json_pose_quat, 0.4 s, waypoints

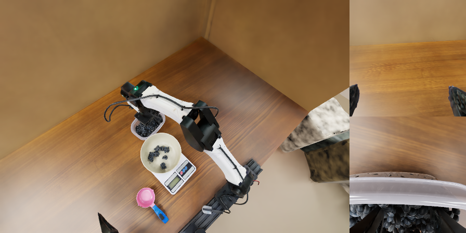R 470 -145 50, 4 -2 -100, 21 -98 3, 45. L 244 240 167, 99 -7 -11, -8 -100 -5, 96. Camera 144 -32 766, 33 -28 -90, -64 -77 0
{"right": {"position": [0.470, -0.145, 0.050], "rotation": [0.011, 0.994, 0.107, 0.019], "gripper": 0.045}, "left": {"position": [0.244, 0.240, 0.167], "rotation": [0.007, 0.745, -0.045, 0.665], "gripper": 0.096}}

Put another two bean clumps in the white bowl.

{"right": {"position": [0.469, -0.144, 0.041], "rotation": [0.011, 0.994, 0.108, 0.016]}}
